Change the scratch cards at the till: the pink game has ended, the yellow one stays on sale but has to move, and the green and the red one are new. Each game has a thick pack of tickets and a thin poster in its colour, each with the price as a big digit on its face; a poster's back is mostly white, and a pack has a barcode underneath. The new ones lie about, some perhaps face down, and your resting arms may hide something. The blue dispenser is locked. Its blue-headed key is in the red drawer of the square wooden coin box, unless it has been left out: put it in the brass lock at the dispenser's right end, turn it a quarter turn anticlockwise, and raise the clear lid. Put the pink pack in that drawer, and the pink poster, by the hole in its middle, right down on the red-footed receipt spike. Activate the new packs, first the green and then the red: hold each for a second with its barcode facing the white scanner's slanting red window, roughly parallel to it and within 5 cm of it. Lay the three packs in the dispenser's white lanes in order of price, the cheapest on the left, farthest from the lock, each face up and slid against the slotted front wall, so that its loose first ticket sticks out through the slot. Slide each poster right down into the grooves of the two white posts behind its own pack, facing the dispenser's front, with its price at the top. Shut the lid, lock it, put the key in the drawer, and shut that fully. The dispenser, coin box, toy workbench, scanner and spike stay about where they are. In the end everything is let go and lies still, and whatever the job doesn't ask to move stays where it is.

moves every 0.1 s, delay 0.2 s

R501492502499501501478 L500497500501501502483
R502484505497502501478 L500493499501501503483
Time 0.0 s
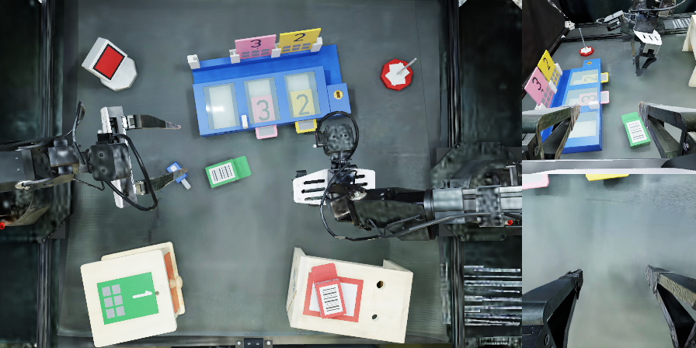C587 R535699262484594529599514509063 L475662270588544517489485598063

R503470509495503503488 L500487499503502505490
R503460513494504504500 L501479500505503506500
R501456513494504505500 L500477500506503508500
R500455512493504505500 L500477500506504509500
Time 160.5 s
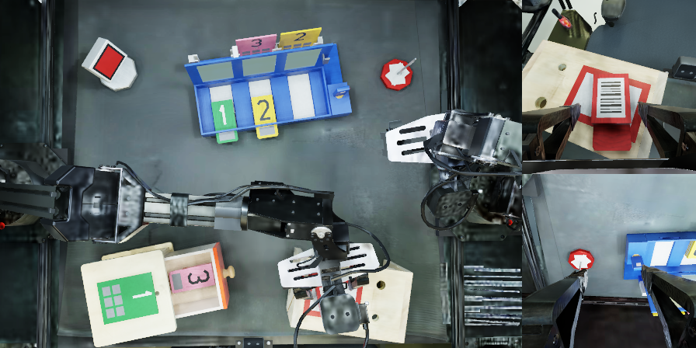C587 R568662277497598517401499486054 L538674208519574436598492520047

L499503499500500501489
L499503499500500500489
L499503499500500500489
L499503500
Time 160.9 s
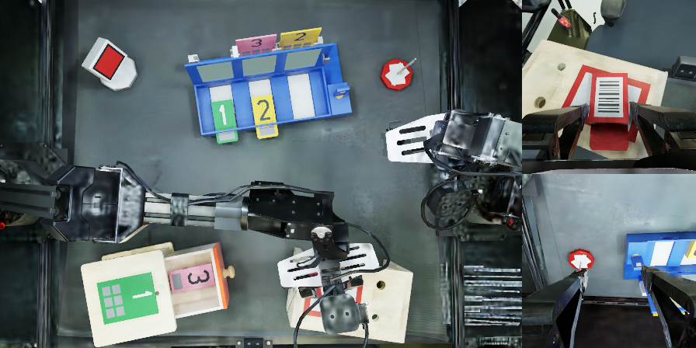C587 R568662277497598517401499486054 L538674208519574436598492520044

L499503500
L499502499
L499503499
L499503499
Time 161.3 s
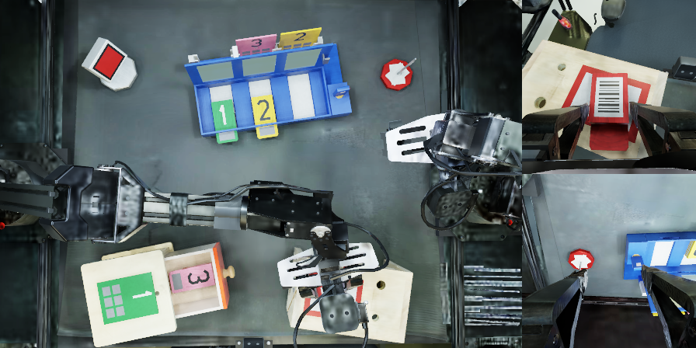C587 R568662277497598517401499486054 L538674208520574436598491520044

L499503499
L499503499
L499503499
R494499498497500500507 L498500499
R489497497495501500507 L498498499
R477494493489502501505 L496490500
R468491490484502502500 L493482501
R462489488480503503500 L489475503503501500490
R460487487479503503500 L486467505505501500490
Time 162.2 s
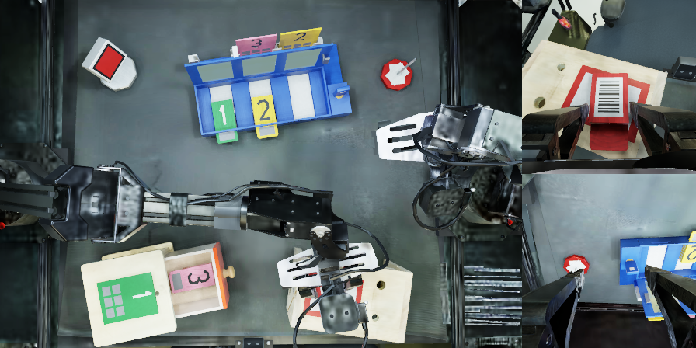C587 R562660275497600506401498488061 L537673208518574436598493519044

R471490489485503503500 L489468505504501498490
R471489489485502503500 L486467507508502497490
R466488487482502503500 L481468509512502497490
R472489490485502502500 L483472507510502498490
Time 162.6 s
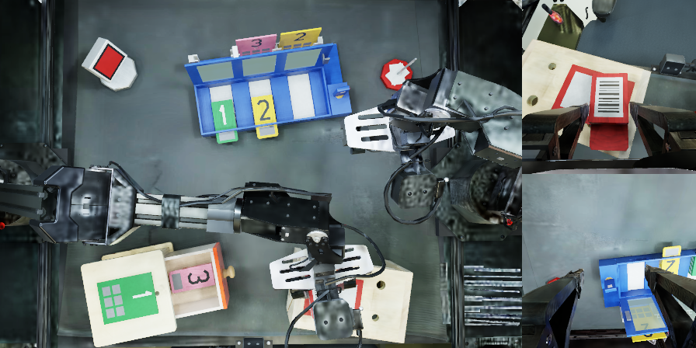C587 R549657271495598483400494493061 L532668210515580442599493516044

R471488490485503503500 L480475506512503498490
R467486488483503503500 L477476510516503499490
R473488490486502503500 L482477510513502498490
R472487489484503503500 L480477509514503498490
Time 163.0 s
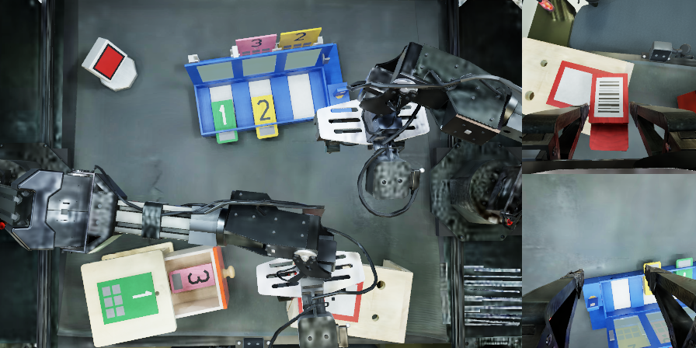C587 R538655268493593465400491497061 L525663212512588455599492510044

R467485487482503503500 L477477511517503498490
R473487490485503502500 L481478510514502498490
R472486490485503503500 L480477509514502498490
R467483487482504503500 L477477511516502499490
